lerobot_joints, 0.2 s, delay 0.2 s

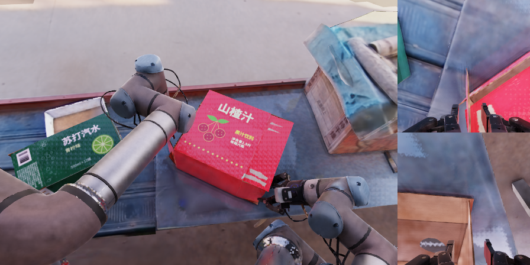R joints 39 -127 152 -92 -56 -124, 289 -218 110, 25 60 -76, -92 40 2, 44. L joints 59 -71 93 -101 -101 131, 512 101 159, -27 -8 -96, 34 -94 -2, 34. Camera 60 25 995, 48 -4 -87, -8 -100 0
{"right_j1.pos": 38.6, "right_j2.pos": -127.3, "right_j3.pos": 151.7, "right_j4.pos": -91.6, "right_j5.pos": -55.7, "right_j6.pos": -124.0, "right_grip.pos": 50, "left_j1.pos": 59.4, "left_j2.pos": -71.5, "left_j3.pos": 93.2, "left_j4.pos": -100.9, "left_j5.pos": -101.2, "left_j6.pos": 130.9, "left_grip.pos": 38}

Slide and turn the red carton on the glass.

{"right_j1.pos": 43.5, "right_j2.pos": -123.4, "right_j3.pos": 155.2, "right_j4.pos": -102.2, "right_j5.pos": -53.8, "right_j6.pos": -118.5, "right_grip.pos": 45, "left_j1.pos": 59.2, "left_j2.pos": -71.4, "left_j3.pos": 93.9, "left_j4.pos": -101.8, "left_j5.pos": -101.3, "left_j6.pos": 130.8, "left_grip.pos": 34}
